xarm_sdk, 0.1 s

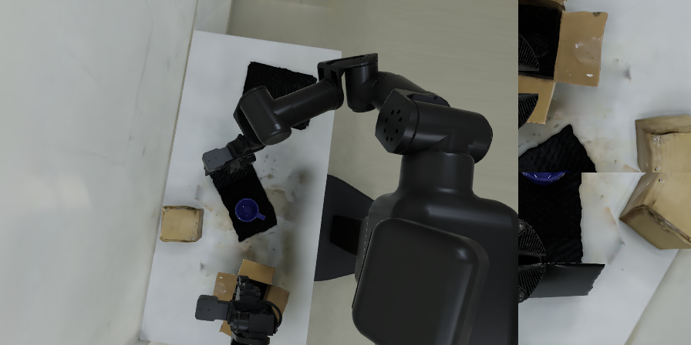R 389 -178 162, 34 23 -91, 57 -82 1, 9. L 287 179 220, 20 -4 -98, 0 -100 4, 22. Camera 266 -73 1148, 2 -10 -99, -99 -15 0
right.set_servo_cartesian([388.9, -178.1, 162.4, 179.4, -24.2, 35.0])
right.set_gripper_position(70)
left.set_servo_cartesian([287.3, 178.7, 219.9, 177.5, -11.3, 0.3])
left.set_gripper_position(180)

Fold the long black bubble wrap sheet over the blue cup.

right.set_servo_cartesian([377.0, -157.8, 165.3, 179.9, -24.6, 34.8])
right.set_gripper_position(0)
left.set_servo_cartesian([287.0, 194.9, 228.3, 178.1, -13.1, 0.1])
left.set_gripper_position(190)
